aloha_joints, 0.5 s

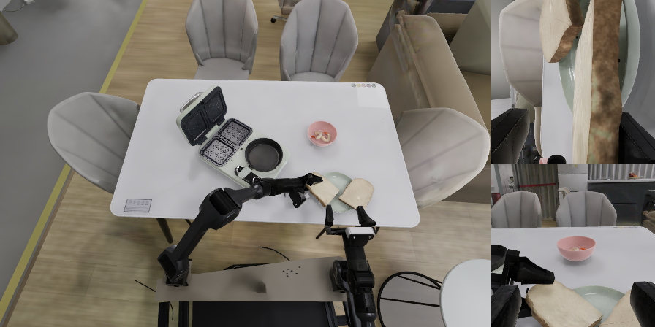R joints 2 -3 2 3 5 -2, 184 -282 178, 100 4 -3, 4 -100 -1, 83. L joints -49 133 -87 55 -32 51, 329 -220 64, 22 -91 -35, -7 34 -94, 57. Camera -102 28 1035, 47 3 -88, 3 -100 -2
[-0.852, 2.330, -1.526, 0.956, -0.553, 0.883, 0.68, 0.038, -0.054, 0.038, 0.046, 0.082, -0.028, 1.00]

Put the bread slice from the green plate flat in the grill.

[-0.848, 2.291, -1.502, 0.934, -0.576, 0.908, 0.42, 0.038, -0.054, 0.038, 0.046, 0.082, -0.028, 1.00]
